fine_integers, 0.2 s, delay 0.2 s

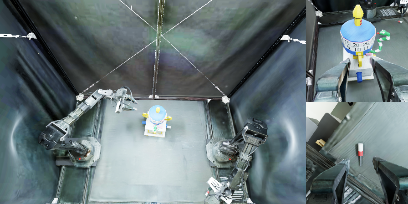R -251 -347 75, -19 19 -96, 74 67 -1, 37. L 218 120 308, -16 -90 -39, -99 16 3, 33. Camera -230 48 1236, 46 -3 -89, 0 -100 3
-25103,-34718,7549,-11675,-26346,-1414,3734,21767,12049,30752,13662,-15774,8680,3279

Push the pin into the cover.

-24656,-35049,6993,-11458,-26592,-1497,3821,21776,12047,30768,13661,-15782,8661,3251
